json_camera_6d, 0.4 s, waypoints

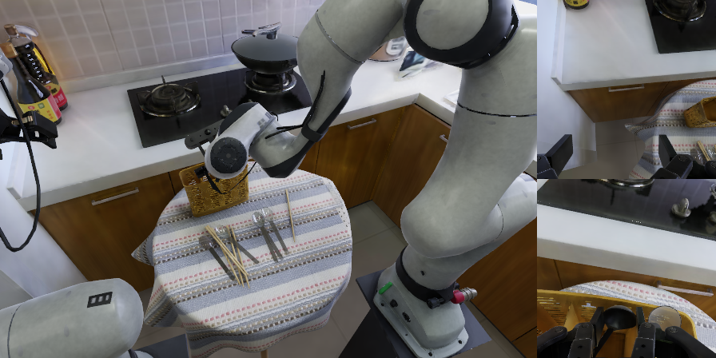R -154 -45 916, -21 -1 98, 86 -47 18, 37. L -452 -55 571, -13 24 96, 95 -25 19, 87. Camera 791, 0 -68 -73
{"right": {"position": [-0.154, -0.045, 0.916], "rotation": [-0.462, -0.880, -0.110, 0.861, -0.475, 0.183], "gripper": 0.037}, "left": {"position": [-0.452, -0.055, 0.571], "rotation": [-0.288, -0.938, 0.192, 0.949, -0.253, 0.187], "gripper": 0.087}}

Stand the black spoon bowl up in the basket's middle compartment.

{"right": {"position": [-0.153, -0.038, 0.918], "rotation": [-0.471, -0.875, -0.108, 0.857, -0.484, 0.179], "gripper": 0.005}, "left": {"position": [-0.452, -0.055, 0.571], "rotation": [-0.288, -0.938, 0.192, 0.949, -0.253, 0.187], "gripper": 0.087}}
